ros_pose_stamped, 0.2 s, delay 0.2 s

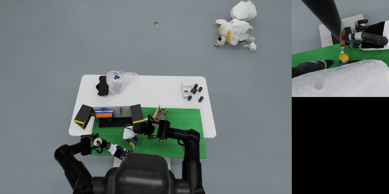R 273 77 184, -52 -6 -85, 18 97 -17, 27, tips -56 113 185, -63 166 203, -63 120 151, -83 124 141, -103 129 132. L 213 85 114, -4 -97 23, -3 -23 -97, 29, tips 36 113 188, 38 179 198, 43 126 147, 64 131 139, 85 135 132. Camera 34 -18 1286, 47 1 -88, 4 -100 1
right_pose: {position: {x: 0.2733, y: 0.0772, z: 0.1845}, orientation: {x: -0.112, y: -0.956, z: 0.061, w: 0.264}}
right_gripper: {position: 0.0275}
right_thumb: {thumb_x: -0.0558, thumb_y: 0.1132, thumb_z: 0.1851}
right_index: {index_x: -0.0628, index_y: 0.1657, index_z: 0.2034}
right_middle: {middle_x: -0.0631, middle_y: 0.1197, middle_z: 0.1506}
right_ring: {ring_x: -0.0832, ring_y: 0.1245, ring_z: 0.1408}
right_little: {little_x: -0.1034, little_y: 0.1293, little_z: 0.1318}
left_pose: {position: {x: 0.2132, y: 0.0851, z: 0.1141}, orientation: {x: -0.007, y: -0.619, z: 0.785, w: 0.023}}
left_gripper: {position: 0.0295}
left_thumb: {thumb_x: 0.0358, thumb_y: 0.1132, thumb_z: 0.1878}
left_index: {index_x: 0.0384, index_y: 0.1789, index_z: 0.1983}
left_middle: {middle_x: 0.0430, middle_y: 0.1264, middle_z: 0.1466}
left_ring: {ring_x: 0.0644, ring_y: 0.1313, ring_z: 0.1394}
left_little: {little_x: 0.0854, little_y: 0.1348, little_z: 0.1322}

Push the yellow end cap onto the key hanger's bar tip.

right_pose: {position: {x: 0.2539, y: 0.0379, z: 0.1977}, orientation: {x: -0.059, y: -0.966, z: 0.057, w: 0.247}}
right_gripper: {position: 0.0336}
right_thumb: {thumb_x: -0.0558, thumb_y: 0.1136, thumb_z: 0.1850}
right_index: {index_x: -0.0628, index_y: 0.1650, index_z: 0.2033}
left_pose: {position: {x: 0.2194, y: 0.0816, z: 0.1204}, orientation: {x: -0.016, y: -0.616, z: 0.787, w: 0.018}}
left_gripper: {position: 0.0000}
left_thumb: {thumb_x: 0.0358, thumb_y: 0.1131, thumb_z: 0.1878}
left_middle: {middle_x: 0.0429, middle_y: 0.1264, middle_z: 0.1464}
